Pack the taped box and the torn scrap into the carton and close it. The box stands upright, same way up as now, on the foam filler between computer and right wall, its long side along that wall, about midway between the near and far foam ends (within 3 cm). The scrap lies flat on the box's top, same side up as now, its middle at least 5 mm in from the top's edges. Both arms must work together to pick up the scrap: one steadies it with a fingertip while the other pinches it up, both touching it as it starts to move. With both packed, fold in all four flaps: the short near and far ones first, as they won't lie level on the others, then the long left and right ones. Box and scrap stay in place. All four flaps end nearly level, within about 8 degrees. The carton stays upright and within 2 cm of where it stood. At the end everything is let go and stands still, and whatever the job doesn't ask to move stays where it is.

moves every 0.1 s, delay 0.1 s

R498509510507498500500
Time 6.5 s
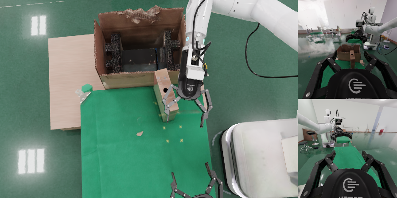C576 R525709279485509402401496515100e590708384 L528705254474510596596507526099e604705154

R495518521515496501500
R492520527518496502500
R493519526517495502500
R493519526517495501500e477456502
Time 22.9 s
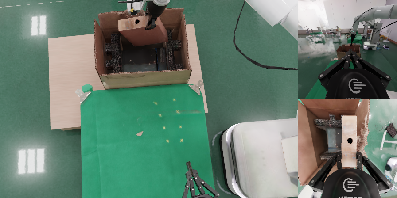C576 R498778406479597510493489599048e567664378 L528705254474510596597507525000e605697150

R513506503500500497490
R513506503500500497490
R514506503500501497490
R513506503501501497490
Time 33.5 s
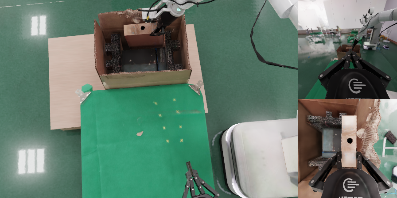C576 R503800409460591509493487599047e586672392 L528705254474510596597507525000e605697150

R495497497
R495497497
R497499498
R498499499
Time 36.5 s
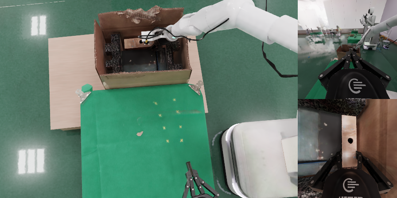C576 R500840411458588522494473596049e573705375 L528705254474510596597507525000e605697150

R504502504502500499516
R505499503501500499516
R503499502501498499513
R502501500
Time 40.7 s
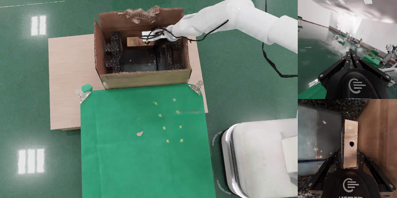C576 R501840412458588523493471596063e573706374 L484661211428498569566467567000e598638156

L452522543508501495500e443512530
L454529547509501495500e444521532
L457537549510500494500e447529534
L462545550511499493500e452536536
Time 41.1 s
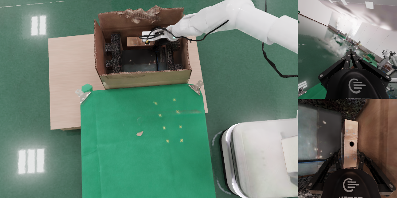C576 R501840412458588523493471596063e573706374 L464670228428494569564455563000e575644168

L467552550513499491500e457543537
L472560548514498490500e463549539
L478565546514497490500e469553540
L485570545514496488500e477555540
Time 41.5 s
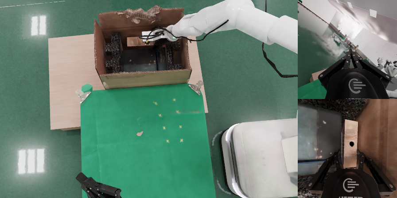C576 R501840412458588523493471596063e573706374 L451692247425491566555436554000e559661184

L492573542514494487500e484554540
L498577539514493486500e491555541
L506582536514493485500e498556541
L513581533513492485500e504554539
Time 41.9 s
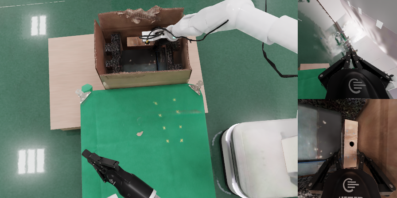C576 R501840412458588523493471596063e573706374 L448723263418494557536418544000e553683200

L519580531511491485500e509549538
L525580529511491484500e513545537
L531579526510491483500e517541536
L536576523508491484500e519536534
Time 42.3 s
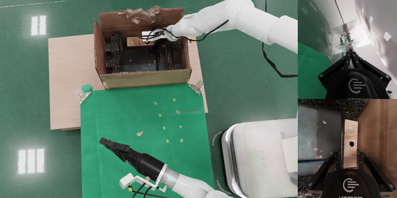C576 R501840412458588523493471596063e573706374 L456757275411505546511406533000e557703216

L540571522507491484500e521533532
L543566520507492484500e522528529
L544559519506493485500e521524526
L544553516505493487500e521521524
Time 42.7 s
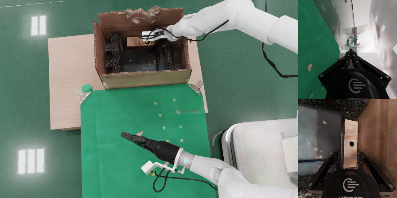C576 R501840412458588523493471596063e573706374 L473786283410522536486404523000e565716228

L541546515504493488500e520517522
L538539512503494489500e517513518
L532531510502496491500e514509514
L527524508502497493500e511507511
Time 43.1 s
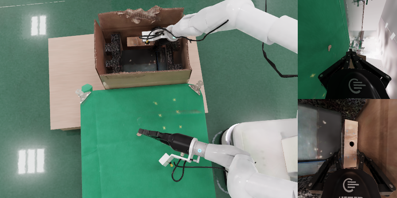C576 R501840412458588523493471596063e573706374 L489804289411536530468407517000e573723236

L520517506501497495500e508505508
L511509503501498497500e505503505
L503503500e501500501
hold
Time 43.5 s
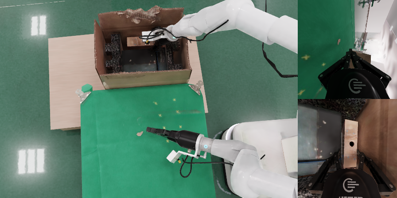C576 R501840412458588523493471596063e573705374 L496810291413541528462409514000e576725239

hold
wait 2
R500489497 L499501500
R501486498
R497475498 L500503501
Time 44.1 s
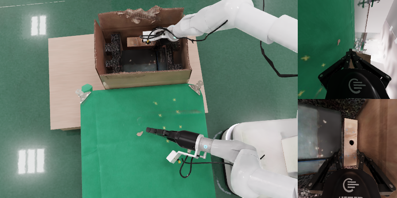C576 R503839412459588523494472596063e570701374 L496810290413541528462409514000e576725239

R497467494e471458488 L500504501499500499500e501505488
R496461492e474454488 L500504501e501506485
R491460487499500500500 L499504499
R492463484498502499500 L499504499500500499500
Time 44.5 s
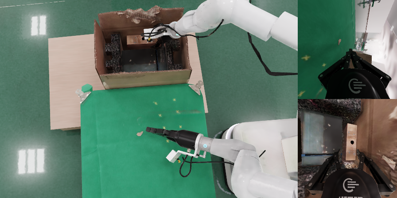C576 R504827410460588523492471596063e562686371 L496812291413542527461409514000e577727236

R494464482498501498500 L499503501e501503490
R496477490498503500500 L498501500e502505487
R498479491497502501500 L499502499
R502486493500503499500
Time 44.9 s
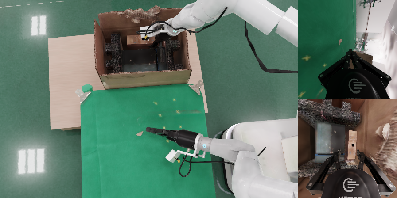C576 R502816404461590520490475596063e561673372 L496813291414542527460409514000e578728233

R498479491500503501500 L499502500
R499484492502502499500 Le503505490
R499478490503502498500e497478493 Le503505488
R499482493505498498500e496481492 L499502499
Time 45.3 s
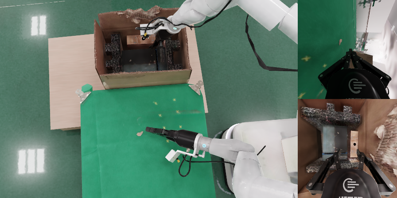C576 R503810400464592516494481598063e563666374 L495813291414542528460409515000e579729232

R496473489504498499500e502476498 L499502499500500499500
R499469484502498498500 L499502501
R497463481501497498500e520477515 L499502501
R494473488e521491520 L499501499
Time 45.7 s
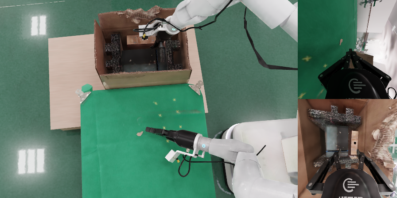C576 R503800395468593518493479597063e563658373 L495814291414543528459410514000e579730231

R497476493499500499500 L500502501e504504492
R503474487498501497500 L499503501499500499500e504505492
R495466479496502498500 L499504499
R496477486e508495505 L498501498
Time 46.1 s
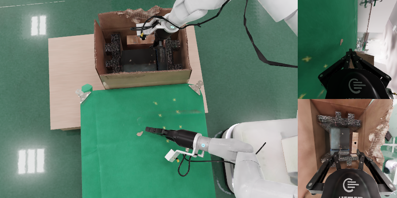C576 R503790391471594516492480598063e569653377 L495815292414544527459410515000e580731230

R496480485498501499500e506496504 L499502499
R500478482498500498500 L499503499
R496474477498499498500 L499503500
R493477471497499499500 L499502502500500499500
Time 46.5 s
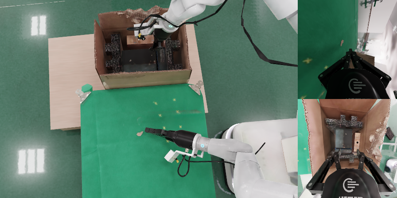C576 R502781384474595514491483598063e570650377 L495816291414544527459410515000e581731230

R493481468497499498500 L499502502
R494484470498498498500 L499502501
R492488468498498499492 L499503500
R493493466498497499492 L499503500500500499500
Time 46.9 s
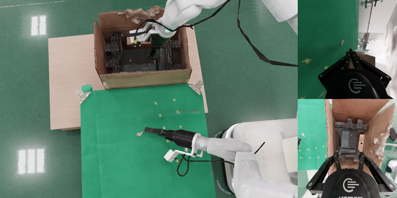C576 R500774372476597510489487599063e568646372 L494816291415545527458411515000e581731230

R492494463497497499494e490501489 L499503501e502502494
R494497463497497499493e490503489 L498502500e503503494
R494498464498497499494 L499504499
R494499463498497499500 L499503499499500499500
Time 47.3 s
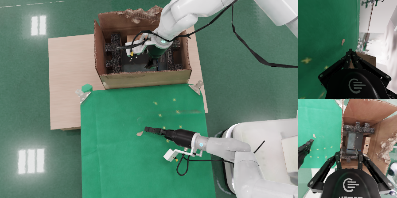C576 R497772358477597505485491598054e564645368 L494817292415545527457411515000e581731230

R495498474
R496502476498498499494 L499501500
R494505470498497499494 L498503500
R494505464497496499500 L498503500
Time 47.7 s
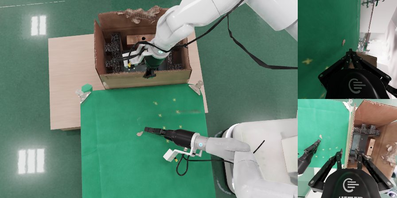C576 R495772347478598502481493598048e560646362 L494818292415546527457411516000e581731230

R494510466497495500500e488513489 L500503501
R493516468498495500500 L500503501500501499500
R495518473499496499500 L500503501
R495521475499495500500 L498502499
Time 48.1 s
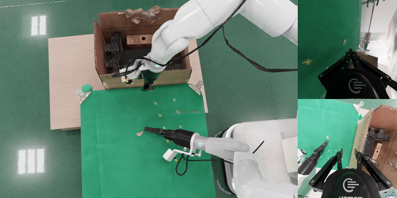C576 R492776334479598498475497597046e555650357 L494819292416547527456412516000e582732230

R495526477498494500500 L498503498
R496529478498494500500 L499503499499500499500
R496530479498495500500 L500503501
R496531480499494501500 L499502502e504503497
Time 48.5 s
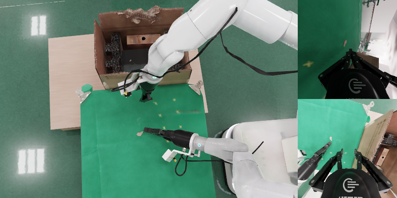C576 R490787325479598494467499595046e551658353 L493820292416547527455412517000e582732230

R496532481499494501500e493531494 L498502501e505504497
R498521487499496500500e496524498 L500503499
R499521487499496500500 L499503497
R496526483499495501500 L499503498500500499500
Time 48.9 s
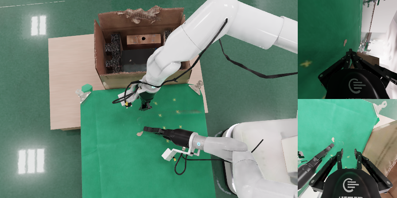C576 R488797319479597491461500592046e548668350 L493821293416548527455412516000e583732230

R498529477499494500500 L499503499
R499527474499494500500 L498503499
R499524470499494501500 L498503499499499499500
R501519473499494500500 L500503501
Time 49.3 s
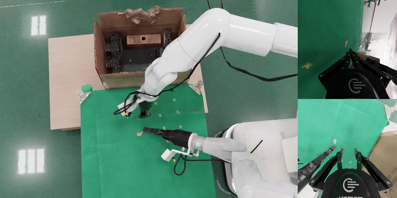C576 R487808310479597489453500588046e546677345 L492822292417548527454413517000e583732230

R500518472499493500500e499523485 L499503501
R500518472499495501500e500524485 L498503499
R504518474500495500500 L500503500
R501510484500497500500 L501502502
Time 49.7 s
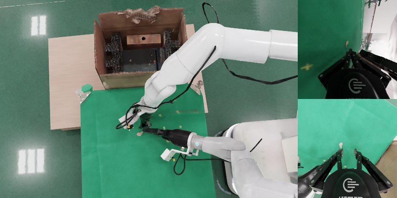C576 R487815300479597486445500584046e545685338 L492823292417549526454413516000e583732231

R499507486499498500500 L500502501
R500508487499497500500 L500501501500501499500e501502494
R502508486499497500500 L500501500e501502494
R502506488 L499502498
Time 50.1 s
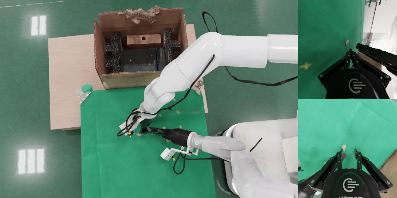C576 R487819295479597485442500581046e545689334 L492823293417549527453413517000e584733231

R500505490500499500500 L500502498
R499504490500498501500 L500501501
R501504490e502509497 L500501501
R500504492e503510497
